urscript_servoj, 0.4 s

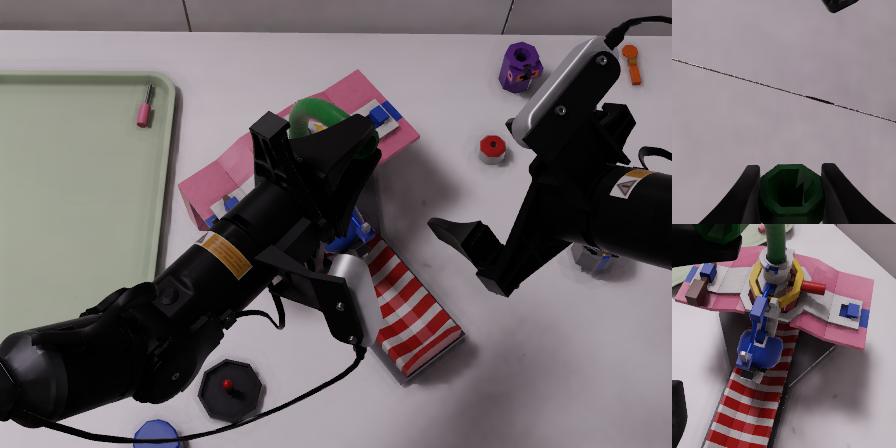R joints 23 72 -53 31 34 -52, 294 -109 269, 51 57 -65, 79 -60 9, 98. L joints -50 88 -39 -13 -43 84, 312 -11 290, 76 -65 -5, -22 -17 -96, 25. Camera -28 -8 864, 43 2 -90, 2 -100 -1
servoj([0.4063, 1.2522, -0.9210, 0.5375, 0.5851, -0.8996]) # right
rq_move(5) # right
servoj([-0.8658, 1.5436, -0.6822, -0.2276, -0.7518, 1.4677]) # left
rq_move(192) # left

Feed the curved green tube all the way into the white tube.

rq_move(3) # right
servoj([-0.8657, 1.5431, -0.6835, -0.2301, -0.7365, 1.4692]) # left
rq_move(218) # left
